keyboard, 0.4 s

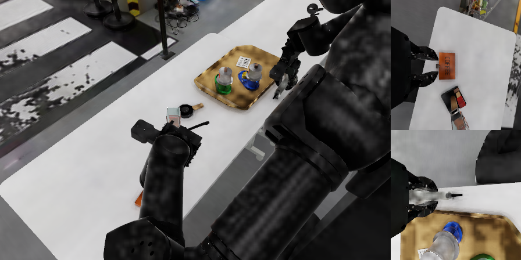R 410 873 951, 13 98 15, -76 0 65, 30. L -90 768 413, -23 97 11, 45 0 89, 38. Camera 918, 0 79 62, 100 0 0

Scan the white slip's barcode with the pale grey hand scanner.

R> z26
